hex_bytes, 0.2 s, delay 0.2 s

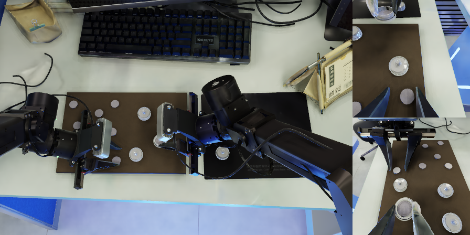R -47 783 278, -83 56 1, 2 0 100, 23. L -164 829 256, 80 60 -2, -2 0 -100, 35. Camera 861, -3 92 39, 100 3 0

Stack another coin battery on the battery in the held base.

800800800800800800DAA8177EF7F480B802815988
